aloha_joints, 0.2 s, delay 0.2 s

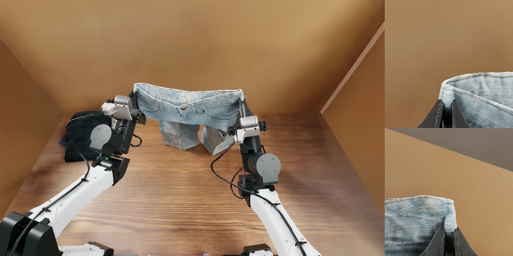R joints 7 66 40 62 -2 -21, 355 -199 471, 80 13 58, -7 -95 31, 9. L joints -17 81 54 49 -6 8, 436 137 440, 91 -17 38, -15 -99 -8, 9. Camera -41 -67 838, 64 2 -77, 1 -100 -3
[-0.301, 1.420, 0.946, 0.861, -0.099, 0.139, 0.09, 0.120, 1.160, 0.698, 1.085, -0.031, -0.369, 0.09]

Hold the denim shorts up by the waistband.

[-0.289, 1.433, 0.909, 0.810, -0.059, 0.198, 0.00, 0.126, 1.176, 0.651, 1.061, 0.011, -0.358, 0.00]
